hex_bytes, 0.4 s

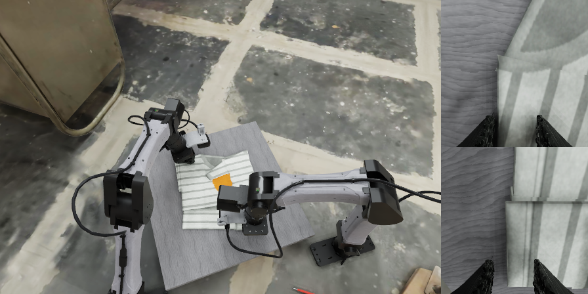R 94 830 268, 1 100 0, -2 0 100, 33. L -106 840 510, 31 95 6, 33 -5 -94, 33. Camera 939, 0 83 55, 100 0 0

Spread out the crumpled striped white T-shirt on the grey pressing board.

7FC81184E8027F57FBC347DA80C8438007FF7FCC35
